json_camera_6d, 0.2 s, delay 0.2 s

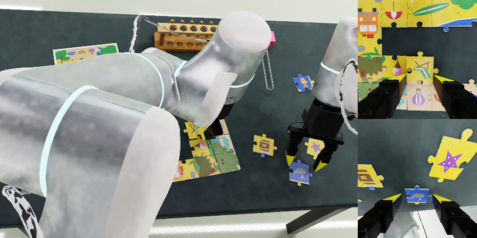R 328 116 944, -21 85 49, 98 21 4, 65. L 69 20 965, -15 49 86, -23 -86 45, 51. Camera 850, 15 -48 -86
{"right": {"position": [0.328, 0.116, 0.944], "rotation": [0.066, -0.491, 0.868, 0.977, 0.211, 0.045], "gripper": 0.065}, "left": {"position": [0.069, 0.020, 0.965], "rotation": [-0.962, 0.132, -0.239, -0.230, -0.864, 0.447], "gripper": 0.051}}

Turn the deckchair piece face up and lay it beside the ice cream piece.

{"right": {"position": [0.328, 0.116, 0.944], "rotation": [0.065, -0.491, 0.869, 0.977, 0.210, 0.045], "gripper": 0.065}, "left": {"position": [0.068, 0.022, 0.966], "rotation": [-0.962, 0.133, -0.238, -0.231, -0.863, 0.450], "gripper": 0.047}}
